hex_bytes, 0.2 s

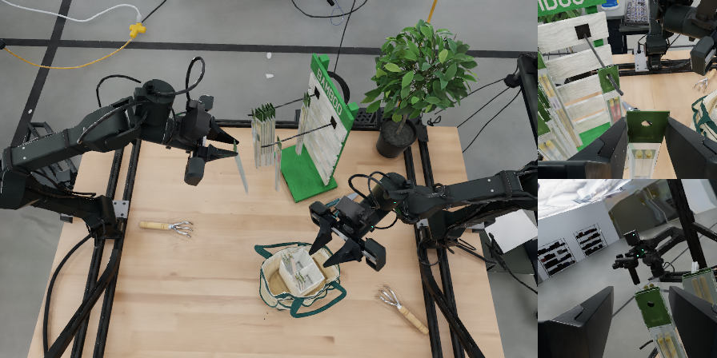R 106 723 159, -75 -4 -65, -62 39 69, 36. L -75 678 383, 91 41 -3, -5 4 -100, 23. Camera 1032, 0 91 42, 100 0 0

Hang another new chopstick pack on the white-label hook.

63585B77C6997275618B074E5AE83CA8E782668D5F
